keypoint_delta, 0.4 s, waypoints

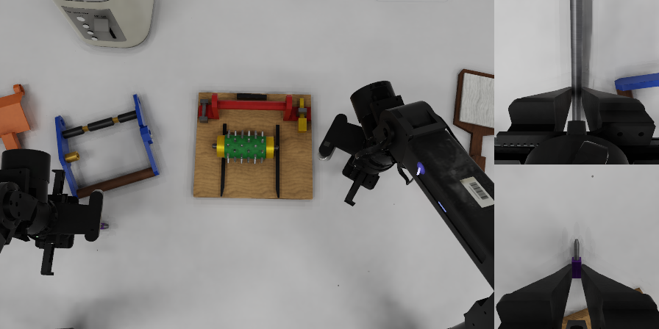R 216 731 169, 1 100 0, -52 1 -86, 10. L -320 731 65, -4 100 0, 3 0 100, 12. Camera 759, 0 97 24, 100 0 0

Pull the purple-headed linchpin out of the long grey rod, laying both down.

R500509500495500491505500508 L500510500501499488501499511
